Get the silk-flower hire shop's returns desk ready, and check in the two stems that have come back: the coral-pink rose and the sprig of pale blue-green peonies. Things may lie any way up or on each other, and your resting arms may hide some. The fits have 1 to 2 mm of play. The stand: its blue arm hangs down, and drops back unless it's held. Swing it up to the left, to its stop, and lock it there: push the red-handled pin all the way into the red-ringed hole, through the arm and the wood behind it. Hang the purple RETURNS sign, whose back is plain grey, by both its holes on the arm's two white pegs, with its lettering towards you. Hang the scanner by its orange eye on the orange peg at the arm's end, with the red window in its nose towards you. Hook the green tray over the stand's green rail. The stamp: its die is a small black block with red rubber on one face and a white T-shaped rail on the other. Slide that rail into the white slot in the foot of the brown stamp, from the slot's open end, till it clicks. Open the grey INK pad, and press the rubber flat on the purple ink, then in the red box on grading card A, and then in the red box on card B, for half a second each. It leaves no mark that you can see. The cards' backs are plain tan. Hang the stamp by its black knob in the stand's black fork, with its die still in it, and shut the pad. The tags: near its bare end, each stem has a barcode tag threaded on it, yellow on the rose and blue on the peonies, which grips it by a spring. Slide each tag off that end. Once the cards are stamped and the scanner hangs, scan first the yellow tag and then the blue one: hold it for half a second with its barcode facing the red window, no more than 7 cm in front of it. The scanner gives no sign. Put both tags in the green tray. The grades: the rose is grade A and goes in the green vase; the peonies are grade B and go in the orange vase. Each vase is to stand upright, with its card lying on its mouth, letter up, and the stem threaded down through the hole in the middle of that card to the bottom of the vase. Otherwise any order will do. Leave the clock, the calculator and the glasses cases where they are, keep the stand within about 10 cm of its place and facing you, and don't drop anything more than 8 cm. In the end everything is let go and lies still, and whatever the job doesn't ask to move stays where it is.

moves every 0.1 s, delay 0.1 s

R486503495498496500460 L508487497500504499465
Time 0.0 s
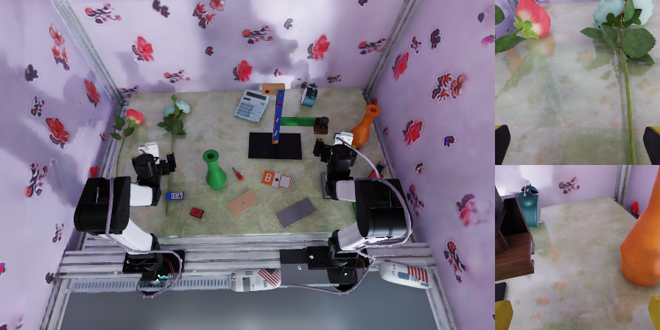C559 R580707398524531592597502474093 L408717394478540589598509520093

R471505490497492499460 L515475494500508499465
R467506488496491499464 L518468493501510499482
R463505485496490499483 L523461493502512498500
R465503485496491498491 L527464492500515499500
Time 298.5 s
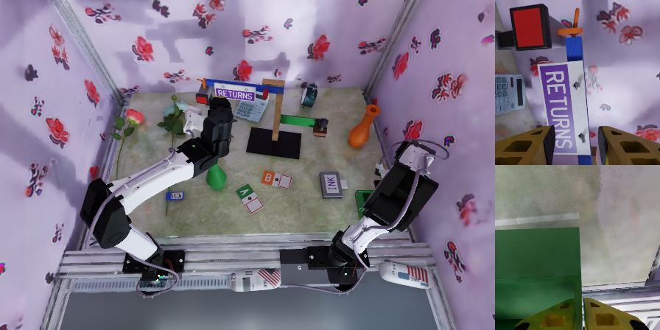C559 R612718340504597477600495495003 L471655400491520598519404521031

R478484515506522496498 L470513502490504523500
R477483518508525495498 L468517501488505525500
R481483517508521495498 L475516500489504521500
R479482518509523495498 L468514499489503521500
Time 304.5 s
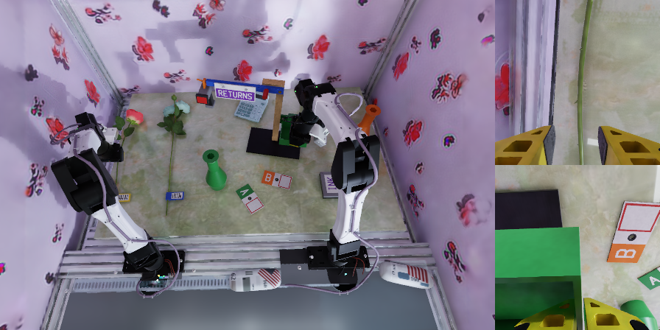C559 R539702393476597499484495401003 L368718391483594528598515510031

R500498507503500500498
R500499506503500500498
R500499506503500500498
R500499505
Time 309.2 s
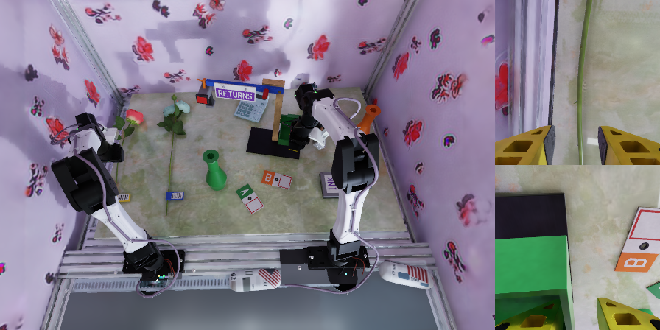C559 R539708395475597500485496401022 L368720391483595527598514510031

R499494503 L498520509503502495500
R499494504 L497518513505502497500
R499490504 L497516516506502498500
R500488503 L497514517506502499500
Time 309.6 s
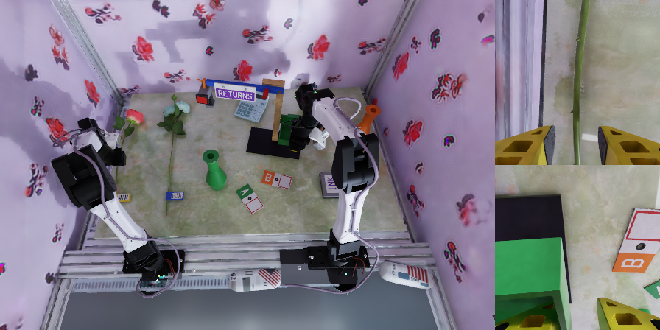C559 R539707394475597500485496401022 L368728391488596525599510511031

R502481500 L497509515505502500500
R504476497 L498505513505502500500
R504471493501498500500 L498500511505502500500
R503468489502496501500 L499498510505502500500
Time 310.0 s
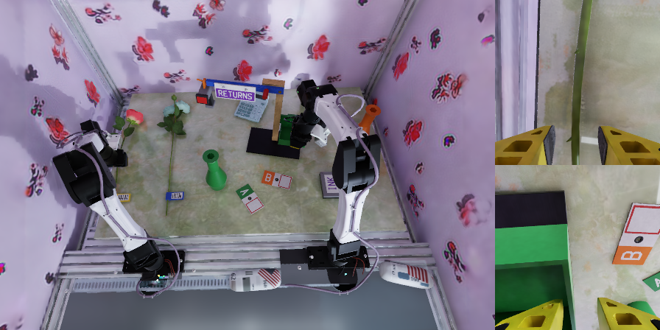C559 R540701395474597500484496401022 L367731392488596525599510510031

R498473477504490501540 L499498509505502500500
R495475468506485502540 L500498508504502500500
R491483458508480503539 L500498508504502500500
R489493452507476503519 L500498506503502500500
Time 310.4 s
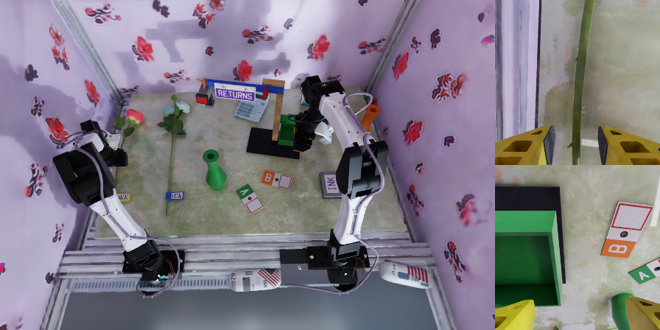C559 R541693387473596503493501400070 L367731393488596527599510510031

R488500467506481503510 L500498505
R488503481509479503500 L500499503
R489505489511478504500
R489507492513474504500
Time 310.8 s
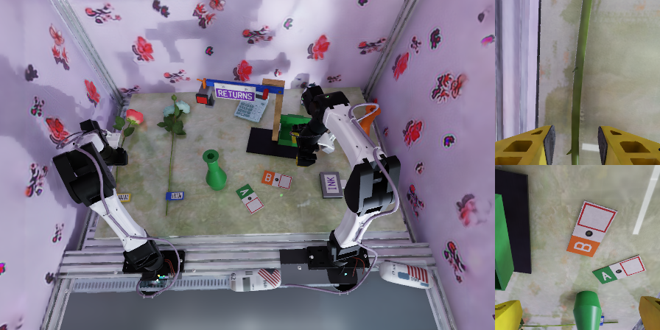C559 R539694375472596499512503401080 L367731394489595529599509509031

R489505497515472504500
R490505503517471504500
R490506504517471504500
R490506504517471504500
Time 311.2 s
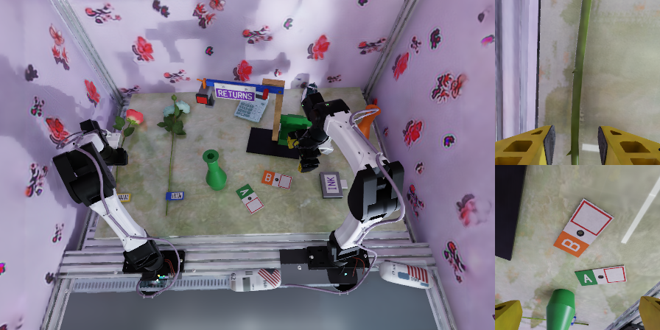C559 R538696373469595501535512407080 L367731394489595529599509509031

R490505505518471504500
R490505505519471504500
R490505505519471504500
R490505505519470504500
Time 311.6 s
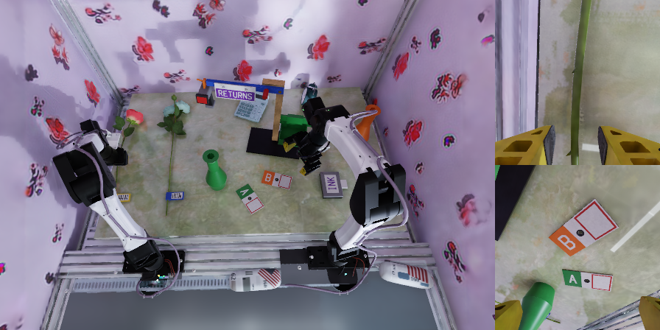C559 R538698371467594503557523421080 L367731394489595529599509509031

R491505506519470504500
R491505505520471504500
R491504505520471504500
R492504505520472504500
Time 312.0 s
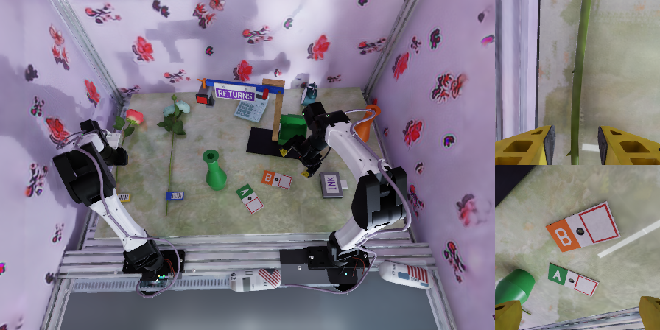C559 R537700369464593504574531441080 L367731394489595529599509509031

R492503507521472504500
R492504506521472503500
R491504506521471503500
R491504506522471503500
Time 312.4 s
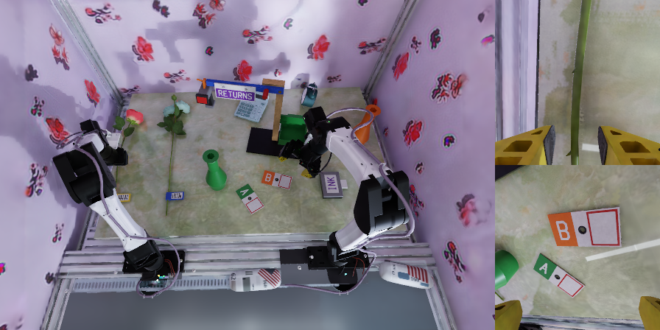C559 R536702368461592506586539466080 L367731394489595529599509509031

R492504506522472503500
R492504505522472503500
R491503507522472503500
R491504508522472503500
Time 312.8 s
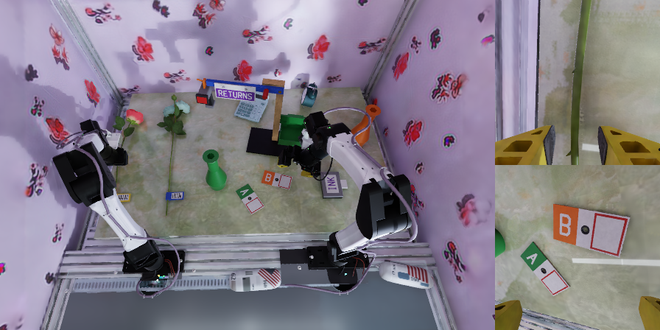C559 R535705366458590508590542494080 L367731394489595529599509509031

R491505509522472503500
R492506509523472503500
R492505510523472503500
R492505511523472503500
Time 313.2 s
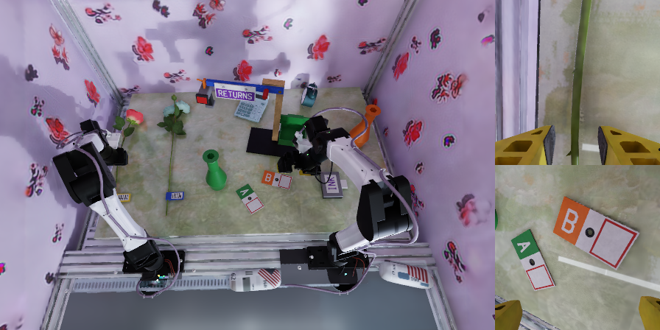C559 R534708365455589509588542522080 L367731395489595529599509509031

R492504511523472503500
R493505511523472503500
R493505510523473503500
R493505509524473503500
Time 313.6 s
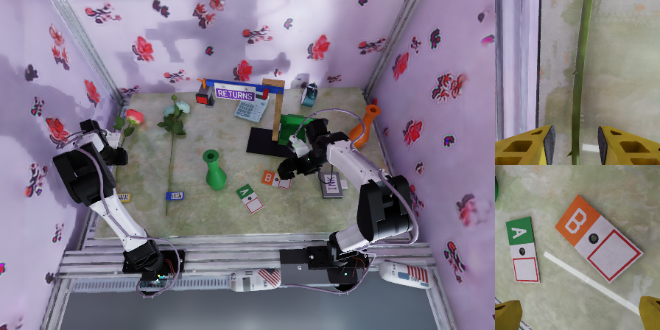C559 R534710365453587510579537549080 L367731395489595529599509509031

R493505509524473503500
R493504509524473503500
R492503510524473503500
R492503509525473503500
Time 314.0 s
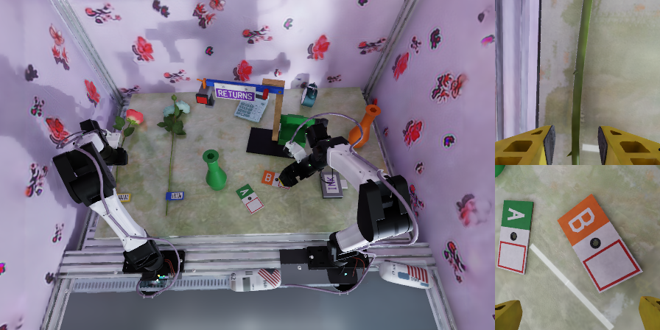C559 R534714365450586511564528571080 L367731395489595529599509509031

R493504509524473503500
R493504508524473503500
R493504509525474503500
R493507509522478503500
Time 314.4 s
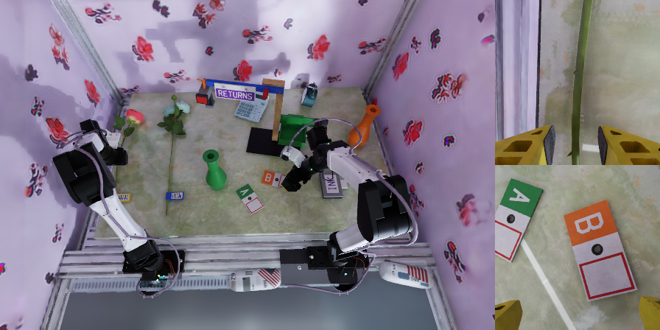C559 R534716364447584512545516588080 L367731395489595529599509509031

R493508510518482504500
R493507513516487504500
R493507512513490504500
R493510510509492503500
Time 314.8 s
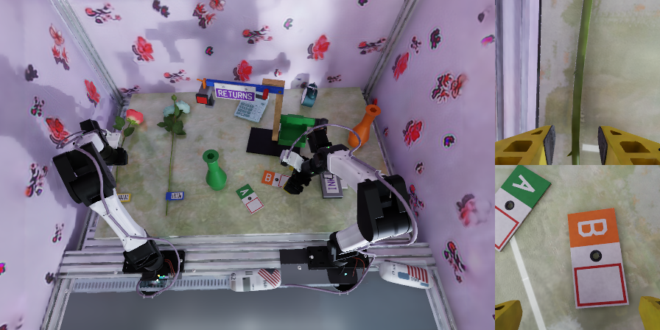C559 R533718365445582515533505594080 L367731395489595529599509509031

R494511510507494503500
R494513510505496503500
R495512509505497504500
R495510507504497504500
